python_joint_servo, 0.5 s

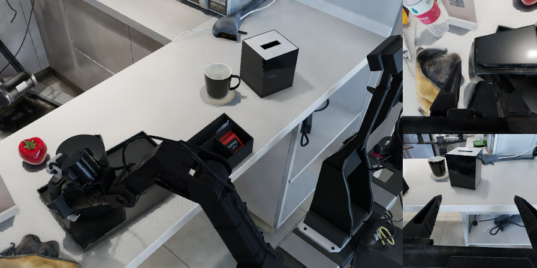R joints 0 4 -3 -2 0 2, 127 -327 176, 100 2 -5, 1 -100 -5, 101. L joints 23 116 -65 -20 0 12, 468 531 128, 75 33 -57, 27 -94 -19, 40. Camera -207 745 972, 49 -51 -71, -72 -70 0
right.servo_j([0.007, 0.077, -0.048, -0.033, 0.004, 0.040])
right.gripper.move(0.101)
left.servo_j([0.396, 2.033, -1.128, -0.341, -0.003, 0.212])
left.gripper.move(0.040)

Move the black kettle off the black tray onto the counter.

left.servo_j([0.393, 2.020, -1.168, -0.307, -0.007, 0.215])
left.gripper.move(0.000)
